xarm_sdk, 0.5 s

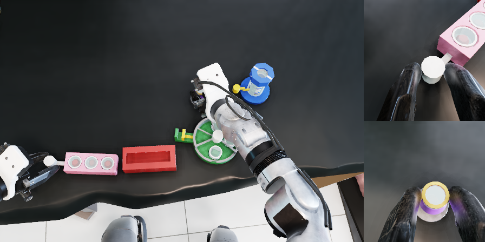R 419 -21 40, 66 39 -64, 49 -87 -2, 25. L 224 288 36, 60 -48 -64, -65 -76 -5, 22. Camera 91 -8 723, 35 3 -94, 9 -100 0
right.set_servo_cartesian([419.4, -20.7, 39.6, -177.8, -50.4, 27.7])
right.set_gripper_position(310)
left.set_servo_cartesian([223.9, 287.9, 35.7, -175.1, -50.1, -44.6])
left.set_gripper_position(268)

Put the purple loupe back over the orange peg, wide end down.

right.set_servo_cartesian([417.1, -21.0, 35.3, -178.1, -49.7, 28.1])
right.set_gripper_position(0)
left.set_servo_cartesian([223.6, 288.0, 35.5, -175.1, -50.1, -44.6])
left.set_gripper_position(0)
